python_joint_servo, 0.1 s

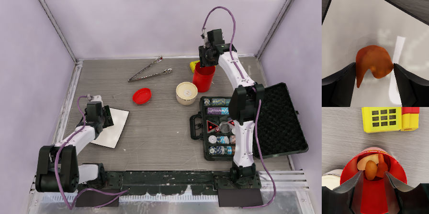R joints 10 129 123 -45 0 0, 554 -203 164, 62 12 -77, 18 -98 -1, 31. L joints -1 72 26 -2 -10 -11, 288 324 48, 66 17 -74, 24 -97 -1, 56. Camera -167 5 971, 50 2 -87, 0 -100 -3
right.servo_j([0.176, 2.244, 2.151, -0.785, 0.003, -0.002])
right.gripper.move(0.031)
left.servo_j([-0.020, 1.259, 0.457, -0.043, -0.183, -0.184])
left.gripper.move(0.056)

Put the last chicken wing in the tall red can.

right.servo_j([0.211, 2.056, 2.144, -0.895, -0.052, 0.043])
right.gripper.move(0.030)
left.servo_j([-0.076, 1.138, 0.578, -0.079, -0.067, -0.124])
left.gripper.move(0.016)
